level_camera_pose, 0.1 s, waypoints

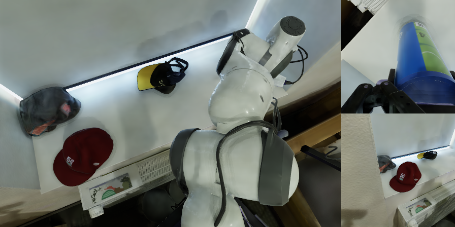R 369 747 507, 10 97 20, -93 2 37, 71. Camera 914, 0 92 39, 100 0 0
R592687377510597520407502537071

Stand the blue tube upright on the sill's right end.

R593688378508597522406500534088
